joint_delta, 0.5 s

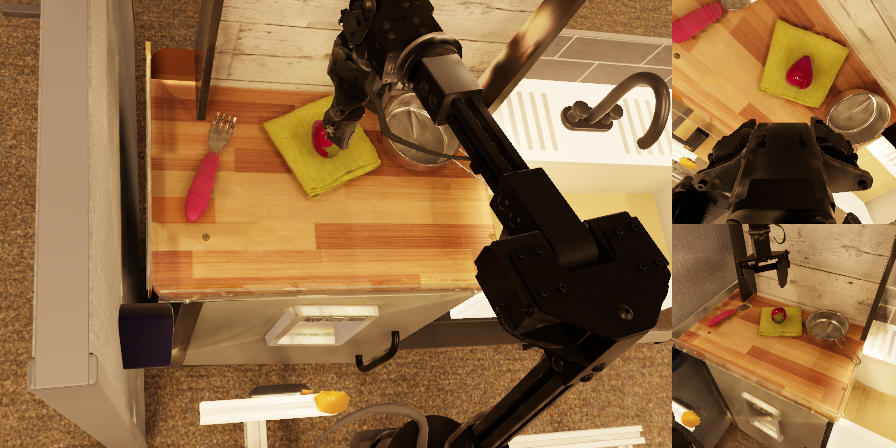R joints 12 14 4 -4 78 -33, 330 48 130, -8 -11 -99, 72 -69 2, 47. Camera -2 256 704, 35 -28 -90, -9 -96 26

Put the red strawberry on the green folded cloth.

R501496501501503500501
